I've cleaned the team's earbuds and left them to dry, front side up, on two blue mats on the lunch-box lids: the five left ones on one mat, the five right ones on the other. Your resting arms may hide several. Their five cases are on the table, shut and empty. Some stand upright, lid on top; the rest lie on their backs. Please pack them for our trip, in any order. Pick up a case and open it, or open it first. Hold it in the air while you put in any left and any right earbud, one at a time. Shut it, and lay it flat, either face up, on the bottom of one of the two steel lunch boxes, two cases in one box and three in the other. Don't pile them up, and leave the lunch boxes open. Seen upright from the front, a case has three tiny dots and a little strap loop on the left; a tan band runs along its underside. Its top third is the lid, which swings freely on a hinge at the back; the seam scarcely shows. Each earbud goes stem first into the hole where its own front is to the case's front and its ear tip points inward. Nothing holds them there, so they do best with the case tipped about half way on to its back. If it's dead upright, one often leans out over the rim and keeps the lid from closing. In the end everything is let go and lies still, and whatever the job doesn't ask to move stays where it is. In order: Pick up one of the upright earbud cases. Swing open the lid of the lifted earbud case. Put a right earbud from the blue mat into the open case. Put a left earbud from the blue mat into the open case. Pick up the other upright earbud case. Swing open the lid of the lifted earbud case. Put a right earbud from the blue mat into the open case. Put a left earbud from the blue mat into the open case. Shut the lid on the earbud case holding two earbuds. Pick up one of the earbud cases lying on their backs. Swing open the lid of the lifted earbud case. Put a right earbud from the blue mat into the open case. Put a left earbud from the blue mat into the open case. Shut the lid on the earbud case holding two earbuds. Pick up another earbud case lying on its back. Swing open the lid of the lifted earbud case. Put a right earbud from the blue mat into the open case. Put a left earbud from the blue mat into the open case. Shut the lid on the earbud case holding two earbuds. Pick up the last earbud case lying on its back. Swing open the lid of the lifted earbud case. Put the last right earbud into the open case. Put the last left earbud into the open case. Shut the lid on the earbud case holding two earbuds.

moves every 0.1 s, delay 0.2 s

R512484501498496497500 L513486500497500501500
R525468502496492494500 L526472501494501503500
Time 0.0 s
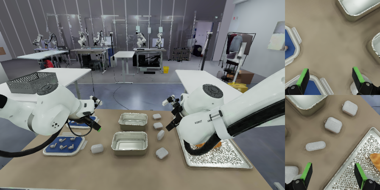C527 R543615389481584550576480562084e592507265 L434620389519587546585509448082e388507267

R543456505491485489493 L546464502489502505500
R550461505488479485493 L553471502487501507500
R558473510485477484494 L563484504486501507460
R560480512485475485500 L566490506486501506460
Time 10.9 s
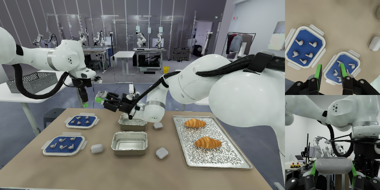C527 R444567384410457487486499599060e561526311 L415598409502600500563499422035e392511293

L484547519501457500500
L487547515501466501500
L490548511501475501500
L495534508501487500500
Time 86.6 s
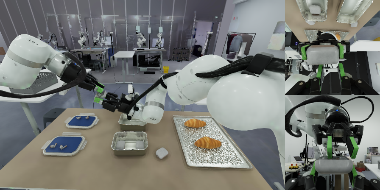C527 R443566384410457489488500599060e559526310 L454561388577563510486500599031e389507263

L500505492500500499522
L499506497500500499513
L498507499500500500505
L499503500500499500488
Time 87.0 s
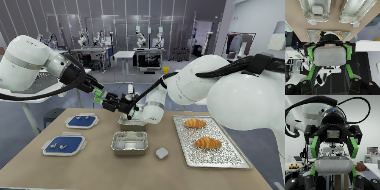C527 R443567384410457489488500599060e559526310 L454562385578562510487501599060e389507260

L500501500500499500489
L500500500500500500491
hold
L505491500501500500507
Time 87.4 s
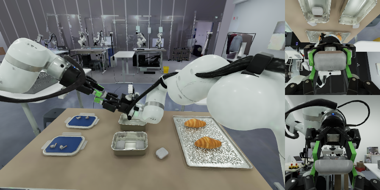C527 R443567384410457489488500599060e559526310 L454564385578562510486501599051e389507260

L509483500500500500507
L512484501499500509505
L511492501498500519500
L510500503496500531460
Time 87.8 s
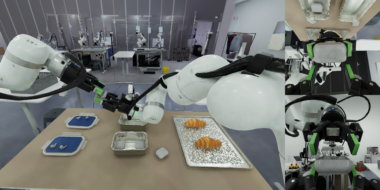C527 R443567384410457489488500599060e559526310 L456560385577564511486500599058e390507261

L508506503495499537460
L507508504495499540460
L508506504495499539465
L507506504495499539474
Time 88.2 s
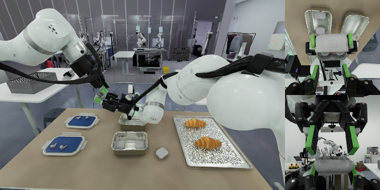C527 R443567384410457489488500599060e559526310 L460561385541591506487499599042e394507268

L507505505495499539483
L507503505496499532491
L507501504497499524500
L501498503499500512500
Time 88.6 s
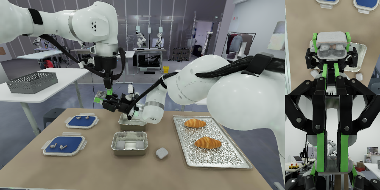C527 R443567384410457489488500599060e559526310 L462565385493600500487499599012e400509286

L500496501500500504500
L497496500
L497499500
hold
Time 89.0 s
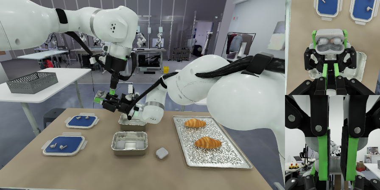C527 R443567384410457489488500599060e559526310 L463565386471596497487499599011e406515300

hold
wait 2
L496505499
L492510498
L489513498
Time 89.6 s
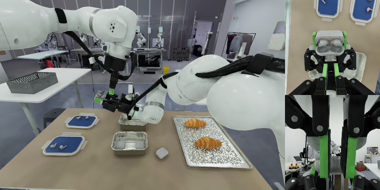C527 R443567384410457489488500599060e559526310 L463565386471596497487499599011e405514299

L489511499501501499500
L492502499
L494494499
L493487499
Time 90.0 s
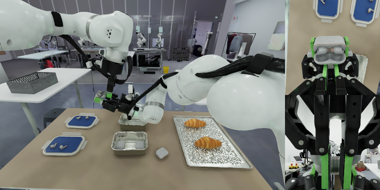C527 R443567384410457489488500599060e559526310 L459569386472596498487499599011e404513296

L492486499
L491487499
L490489498
L488493498
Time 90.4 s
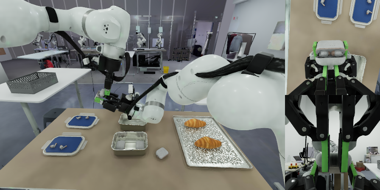C527 R443567384410457490488500599060e559526310 L458566386473596498487499599011e403512295

L489496498
L495495499
L501491500
R507502500500500493490 L498486500
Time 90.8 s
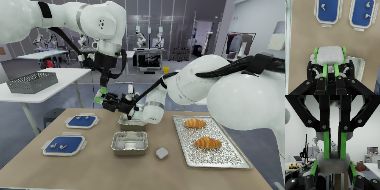C527 R443567384410457489488500599060e559526309 L454562385472596498487498599011e402511293

R514505499501500487490 L492483500499502500500
R529511496502500473490 L484485500498513497500
R538517493502500464490 L480488500496522494500
R541523492503500459490 L477493500496532491540
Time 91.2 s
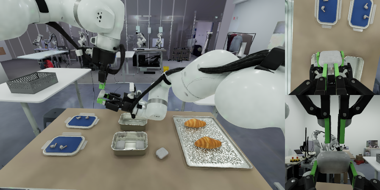C527 R447569384405470489488501599060e563522306 L452556385473596498492500600011e402511292

R537524490503500461490 L477496500495540490540
R532535490502500460490 L477499501497543490540
R532536490502500460490 L478500500498541490540
R519519493502500477490 L486501500499526493535
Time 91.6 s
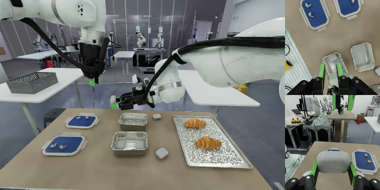C527 R464579381404526489490503599060e576512292 L443553386486599502541504591026e398509283

R517521494502501477490 L485503500501527494527
R524536493502501468490 L484503501502539492519
R526541491504501458490 L476505500504543490511
R520536490504502460490 L475505499505541491500
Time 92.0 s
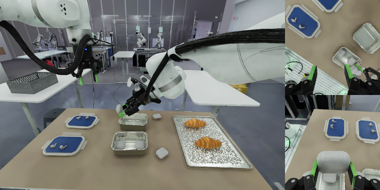C527 R474591378424564491491504600060e579510287 L437553386499600505580498560059e395507275

R515524498502502476490 L488505499504526495500
R511526500502501477490 L488506500505527495500
R515533498503501470490 L485506501508538494500
R512545497504502466490 L477509500511542492500
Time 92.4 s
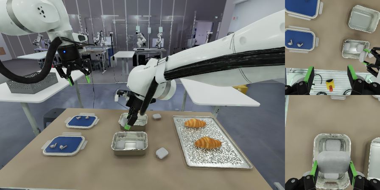C527 R481604375461592495495503600060e576511287 L429554386513599508598486513066e392507266

R502543499504501475490 L477510499512543492500
R506527504502501487490 L482510499515543493500
R503512504501501495490 L481510501515540493500
R500500500 L487507500510525496500
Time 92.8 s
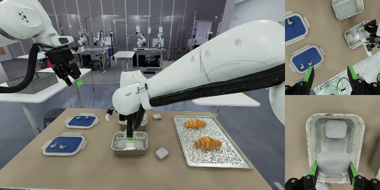C527 R486621373499600499497501600060e566515292 L421557387529595511585480452066e388507262

L488507499512525496500
L488508501518535496500
L483511500515529495500
L488508499510519496500
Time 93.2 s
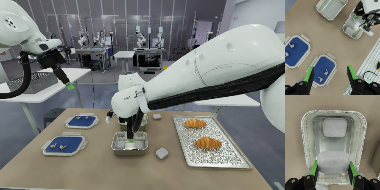C527 R486623373501600499497501600060e565516293 L415560387541590513552489416066e384508259

L500501500505509499500
hold
hold
hold
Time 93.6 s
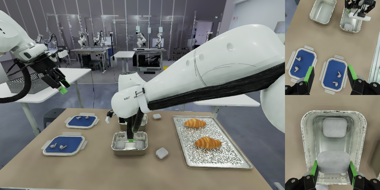C527 R486623373501600500497500600060e565516293 L411562387548587514531498405066e381508257

hold
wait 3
R500513500
R500526500
R500537501 L518507509
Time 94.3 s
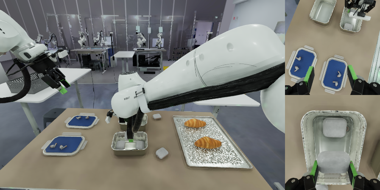C527 R486623373501600500497500600060e565516293 L411562387548587514531499405066e381508257

R500536501 L536513518
R500523500 L554521527
R499515500 L556522530
R499506500500499501514 L556520529
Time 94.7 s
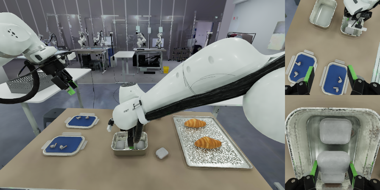C527 R487637373502600500498500600060e561518296 L421566391547587514531499405066e383508262

R499503500500499501507 L556520528
R500492500500500501507 L556522529
R500483500 L556522529
R502467499 L556523530
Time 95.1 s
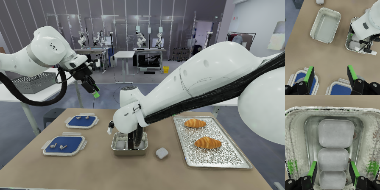C527 R486639374501600501497499600067e561519296 L445576403547587514531499405066e389507276

R503458499 L555523529
R518449502 L555524529
R532447504 L555524529
R549455508499500499510 L554525529
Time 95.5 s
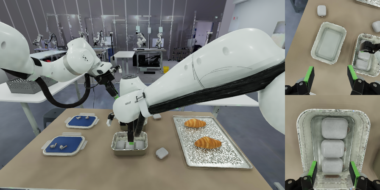C527 R487624374500600501497499600067e566515292 L468586414547587514531499405066e398511293

R554464509499500499510 L554526530
R558475511499500500507 L554528529
R560479512 L554529529
R563483511 L552531529
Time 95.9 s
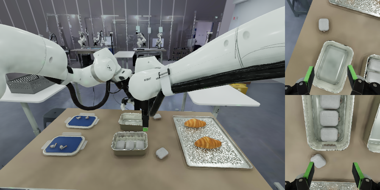C527 R507606378501600500498500600077e579510285 L491597425547587514531499405066e409521310

R563486512 L552532529
R563490513 L549536528
R563491514500501500500 L547539525
R564493513 L537541521
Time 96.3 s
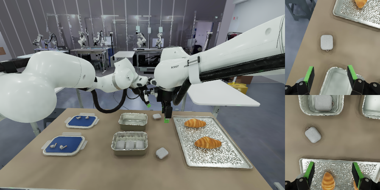C527 R533599383500600500498500600076e589508279 L513611436548587514531499405066e421539324

R564494513 L530542518
R564496513 L515526511
R564497515 L506510506
R563497515 L498497501
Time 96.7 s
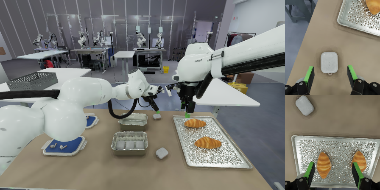C527 R560596390500600500500500600076e596508276 L528628443547587514531499405066e431561333

R563497515499500500500 L497498500
R558499514 L498503501
R553500514 L498503501
R527500508 L498501501
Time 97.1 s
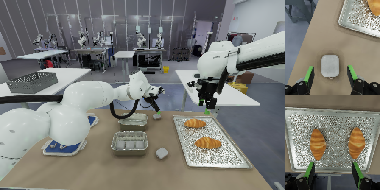C527 R587594396501600500500500600076e598508277 L529629444547587514531499405066e432566334

R506500502 L498501501
R494501499
R498501499
hold
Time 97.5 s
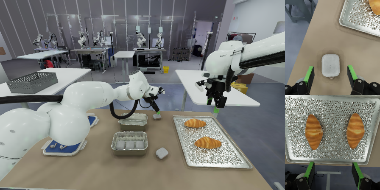C527 R597594399501600500499500600076e598508279 L529629444547587514531499405066e432566335

hold
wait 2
L501511500
L501522500
L502530501
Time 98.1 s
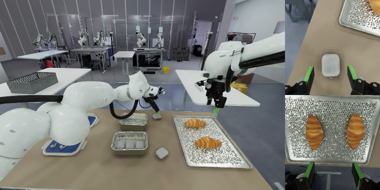C527 R597594399501600500500500600076e598508279 L529629444547587514531499405066e432566335

L502528502e502518504
L501515501
L501507501
L501500500500501500460
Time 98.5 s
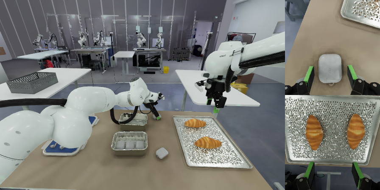C527 R597594398500600500500500600076e598508279 L529641444547587514531498405066e433570336

L500501500499501500460
L500499501499500500460
L500497501500500500460
R479495499497503508500 L497477497500500500460
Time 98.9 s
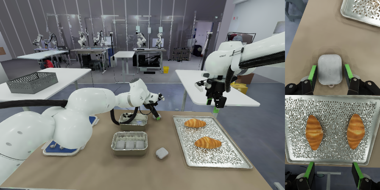C527 R597594398500600500500500600076e598508279 L529641444548587513530498405051e433571336

R459490497494506516500 L494458495500500501460
R441485498490508523500 L480445488500500501460
R437487499488508524500 L470449482
R434488499487507525500 L459458475
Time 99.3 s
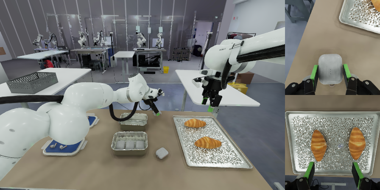C527 R585592397484599494505507600076e597508281 L528629443548587514530499405048e430563334

R435487498487507525500 L457459471
R434486497486508525500 L454463469500503496490
R435486498485507524500 L453464469501507492490
R434487498485506524500 L451467469503512485490
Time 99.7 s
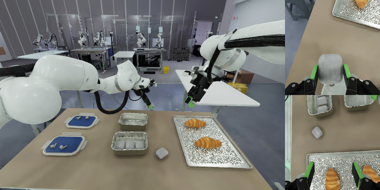C527 R557586395448583480509529595076e592510289 L512610434548587513529498404048e419537324

R434487499484505524500 L451467467505514481490
R436487498484505524500 L452467466507515478490
R436487498483504524500 L453467465508516478490
R435487497483504523500 L454466466509515477490
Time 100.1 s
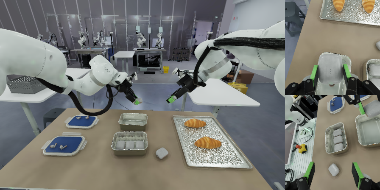C527 R529580393421553470503552585076e587513297 L492595421567574508512500401048e403519309

R435488497483503523500 L452467466509514477490
R435487497482502523500 L452468465510513477490
R435487497482501524500 L453467465510512477490
R435489497482500524500 L454467464509510479490
